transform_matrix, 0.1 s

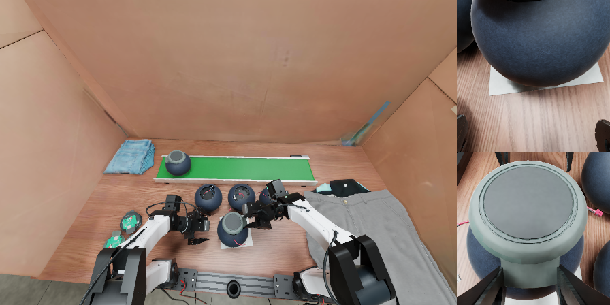R 199 -41 121, -12 74 -66, 99 15 0, 38. L 184 128 68, 14 -76 -64, -99 -5 -16, 93. Camera -46 13 850, 64 5 -76, 6 -100 -1
right matrix: -0.096 0.988 -0.117 0.199 0.650 0.152 0.744 -0.041 0.754 -0.005 -0.657 0.121; gripper: 0.038
left matrix: -0.094 -0.986 0.140 0.184 -0.649 -0.046 -0.759 0.128 0.755 -0.162 -0.635 0.068; gripper: 0.093

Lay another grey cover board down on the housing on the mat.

right matrix: -0.087 0.987 -0.133 0.195 0.639 0.158 0.753 -0.040 0.765 -0.019 -0.644 0.121; gripper: 0.023
left matrix: -0.094 -0.986 0.138 0.183 -0.651 -0.045 -0.758 0.128 0.753 -0.161 -0.637 0.066; gripper: 0.094
